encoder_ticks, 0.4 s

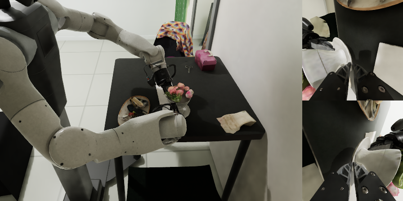R joints -44 -60 33 -66 -70 -46 7, 536 -21 56, 28 74 -61, -7 65 76, 4. L joints 36 -43 -14 -72 55 -39 -2, 527 114 55, 34 -70 -64, -3 67 -74, 4. Camera 372 -695 721, 4 77 -63, 100 -5 1
1543,1371,2427,1291,1256,1522,2127,4,2453,1562,1885,1234,2670,1603,2028,4

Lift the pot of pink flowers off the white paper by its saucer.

1564,1394,2390,1330,1235,1516,2055,0,2454,1514,1890,1259,2672,1619,2021,0
